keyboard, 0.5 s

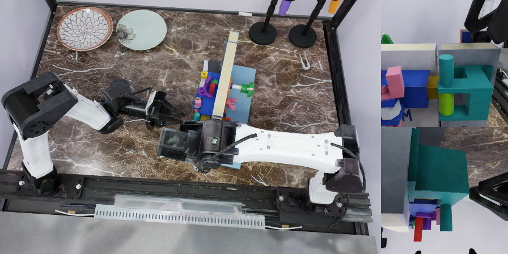R 37 705 305, -3 71 70, -100 0 -4, 34. L -15 780 356, 97 1 -22, -22 -1 -97, 23. Camera 926, 2 92 39, 100 -2 0

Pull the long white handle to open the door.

R> d37 r31 w23 k5 e11 j7 z8 L> a37 r19 w5 k14 q7 j3 z9
